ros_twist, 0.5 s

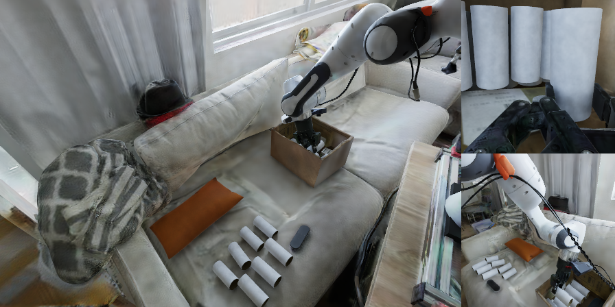R 479 -269 321, -45 7 -89, -87 18 46, 42. Camera 275 543 1071, 47 -54 -70, -79 -61 -6

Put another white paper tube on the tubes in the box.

twist: {linear: {x: -0.018, y: 0.005, z: -0.052}, angular: {x: 0.00, y: 0.00, z: -0.01}}
gripper: {position: 0.003}
